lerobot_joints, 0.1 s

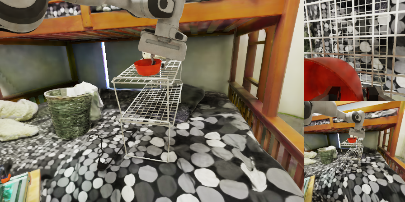R joints 11 26 -4 -69 15 87 8, 649 136 436, -17 21 -96, 67 -70 -27, 31. Camera 251 -450 491, 50 82 -30, 85 -53 -4
{"j1.pos": 10.8, "j2.pos": 26.3, "j3.pos": -4.3, "j4.pos": -68.9, "j5.pos": 14.8, "j6.pos": 86.6, "j7.pos": 8.0, "grip.pos": 40}

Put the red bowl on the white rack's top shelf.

{"j1.pos": 9.2, "j2.pos": 28.5, "j3.pos": -4.4, "j4.pos": -58.7, "j5.pos": 15.0, "j6.pos": 78.5, "j7.pos": 8.4, "grip.pos": 91}
